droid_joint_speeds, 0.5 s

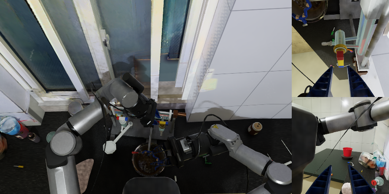R joints -57 -79 67 -109 -8 -66 -32, 242 -35 400, -30 94 15, 95 29 6, 30. L joints -107 40 -76 -65 127 73 -38, 431 -69 328, -6 -50 -87, 99 -15 2, 26. Camera 45 -24 1316, 45 1 -89, -1 -100 -2

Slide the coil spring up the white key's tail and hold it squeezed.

[0.00, 0.00, 0.00, 0.00, 0.00, 0.00, 0.00, 0.70, 0.47, 0.26, 0.48, -0.29, -0.04, 0.05, 0.49, 0.73]
